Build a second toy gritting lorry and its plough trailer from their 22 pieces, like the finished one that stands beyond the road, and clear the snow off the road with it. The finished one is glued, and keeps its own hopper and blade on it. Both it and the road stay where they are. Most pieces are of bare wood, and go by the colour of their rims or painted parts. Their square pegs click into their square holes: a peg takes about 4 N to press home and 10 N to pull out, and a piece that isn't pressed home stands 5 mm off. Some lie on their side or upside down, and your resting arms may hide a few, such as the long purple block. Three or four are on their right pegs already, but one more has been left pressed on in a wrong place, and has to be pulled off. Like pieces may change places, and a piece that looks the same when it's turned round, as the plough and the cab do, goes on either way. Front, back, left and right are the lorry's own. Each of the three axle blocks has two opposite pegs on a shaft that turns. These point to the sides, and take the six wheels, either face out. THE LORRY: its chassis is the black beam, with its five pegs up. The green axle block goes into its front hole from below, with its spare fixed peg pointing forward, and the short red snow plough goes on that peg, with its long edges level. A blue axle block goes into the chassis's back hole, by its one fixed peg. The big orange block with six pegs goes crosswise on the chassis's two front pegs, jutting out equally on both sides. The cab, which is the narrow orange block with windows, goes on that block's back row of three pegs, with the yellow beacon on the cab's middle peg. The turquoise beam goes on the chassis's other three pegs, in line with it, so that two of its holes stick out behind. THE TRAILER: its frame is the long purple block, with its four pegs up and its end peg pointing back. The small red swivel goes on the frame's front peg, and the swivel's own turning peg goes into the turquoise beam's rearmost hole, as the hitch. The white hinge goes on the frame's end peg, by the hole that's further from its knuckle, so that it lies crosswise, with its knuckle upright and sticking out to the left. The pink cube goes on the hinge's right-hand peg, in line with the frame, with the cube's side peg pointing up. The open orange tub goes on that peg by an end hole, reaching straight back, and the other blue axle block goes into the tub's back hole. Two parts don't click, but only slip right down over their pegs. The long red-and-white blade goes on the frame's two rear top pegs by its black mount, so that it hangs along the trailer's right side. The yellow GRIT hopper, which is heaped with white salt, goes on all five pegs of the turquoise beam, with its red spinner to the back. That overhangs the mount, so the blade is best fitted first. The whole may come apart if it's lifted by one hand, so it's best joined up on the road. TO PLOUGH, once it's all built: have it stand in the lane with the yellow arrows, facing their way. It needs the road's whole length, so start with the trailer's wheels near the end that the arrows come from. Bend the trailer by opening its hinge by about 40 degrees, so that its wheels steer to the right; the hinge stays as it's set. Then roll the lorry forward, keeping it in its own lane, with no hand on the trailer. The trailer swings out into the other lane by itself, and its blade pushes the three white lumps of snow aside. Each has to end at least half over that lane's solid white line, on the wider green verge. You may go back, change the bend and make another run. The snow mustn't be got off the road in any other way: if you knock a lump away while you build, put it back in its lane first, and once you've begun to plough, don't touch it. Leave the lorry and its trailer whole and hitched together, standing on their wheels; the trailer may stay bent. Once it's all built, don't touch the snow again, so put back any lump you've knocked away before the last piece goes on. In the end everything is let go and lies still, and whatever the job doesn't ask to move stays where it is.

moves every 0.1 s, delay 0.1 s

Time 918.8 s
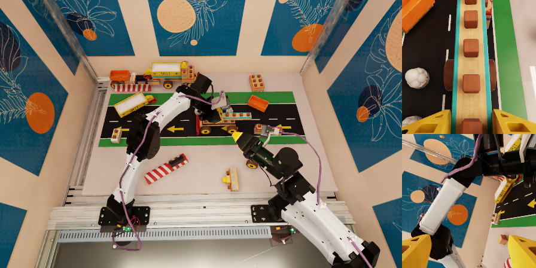C560 R529665345427498568524593528065 L525708394570572501502500400031

hold
L500503501501500499490
L499505501
L498506502502500498490
L499502504503500498490
L500499505503500497490
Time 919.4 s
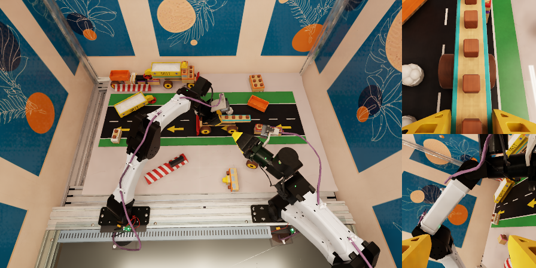C560 R529665345427498568524593528065 L525713393569572500502498400031

L500495506504500497490
L500493505503500498490
L499492504503500498490
L499491504503500498490
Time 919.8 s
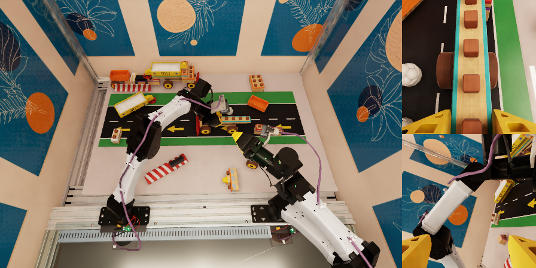C560 R529665345427498568524593528065 L525714393570571500502499400031

L499491504503500499490
L498491504
L498490504
L498491504
L498491504
L498491504
L498490504
L498490504
L498491504
L498491504
L498491504
L499491503
L499491503
L499491503
L499491503
L499491503
L499491503
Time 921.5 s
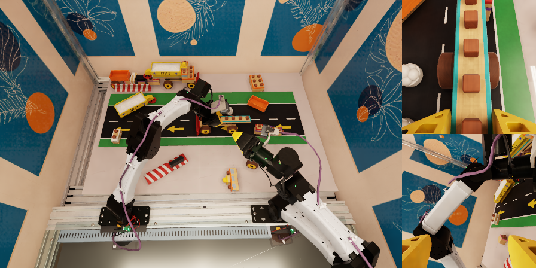C560 R529665345427498568524593528065 L525714394570571501501500400031

L499491503
L500491502
L500491502
L501491501
L500491501
L501492502
L500492502
L500492502
L501492502
L501492502
L501492501
L501492502
L501492501
L500492501
L501492501
L501492501
L501492502
L501492501
L500492502
L501492502
L501492501
L501492502
L501492502
L501492501
L501492501
L501492501
L501492501
L501492501
L501492501
L501493501
L501493502
L501493501
L500496501
L500500501
L500503501
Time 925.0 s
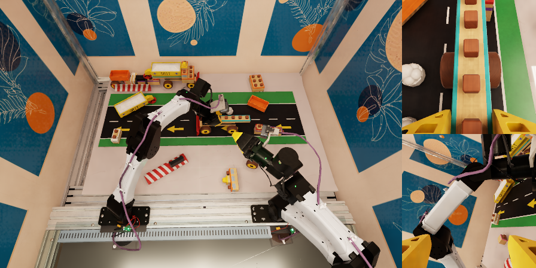C560 R529665345427498568524593528065 L525714394571571501501501400031

L500505501
L500506500
L499508500
L499509499
L499508498
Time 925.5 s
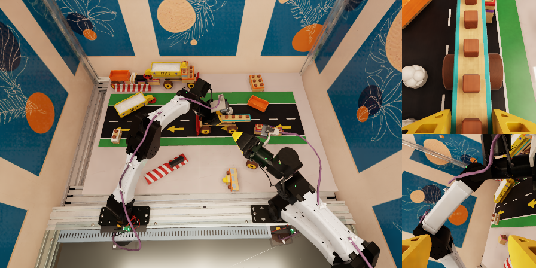C560 R529665345427498568524593528065 L525714395571570502501502400031

L499507498
L498506498
L498507498
L498507498
L498507498
L498507498
L498507498
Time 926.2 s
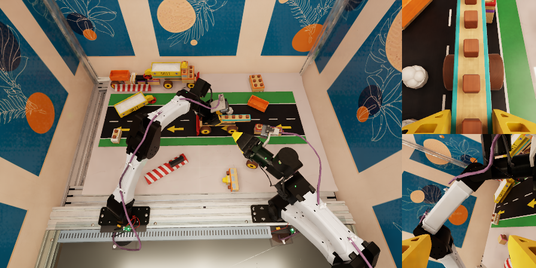C560 R529665345427498568524593528065 L525714395571570502501502400031

L499505498
L499503500
hold
hold
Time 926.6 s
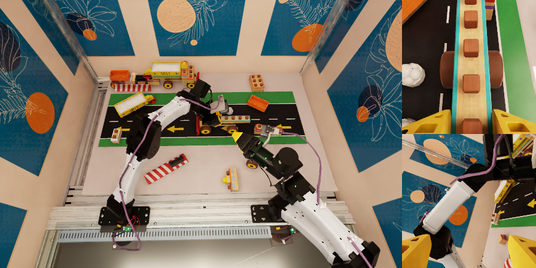C560 R529665345427498568524593528065 L525715394571570502501501400031

L498508499499499501490
L497515498498499502490
L494521497496499505490
L491527494494498507490
L488534492493498510490
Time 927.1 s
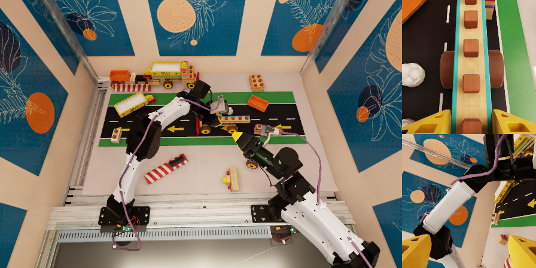C560 R529665345427498568524593528065 L525716395571570502501502400031

L485541490491497512490
L482547488490497514490
L479552486488496516490
L479552487488496515490
L480551487487497515490
L481551487487497514490
L480551487487496513490
L480551487488497514490
L480551487489497515490
L480550486490497516490
L480550486490497517490
L480550486490497516490
L480551486490497515490
L480551486490497514490
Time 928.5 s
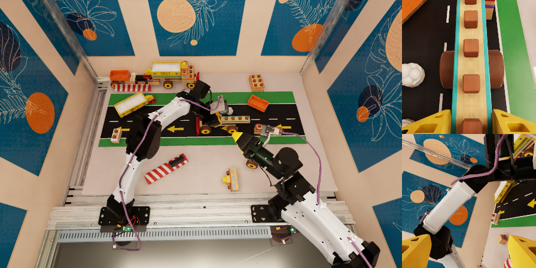C560 R529665345427498568524593528065 L525716395572570502501502400031

L480551486490497514490
L480551487489497515490
L480550487488497516490
L481549487487497517490
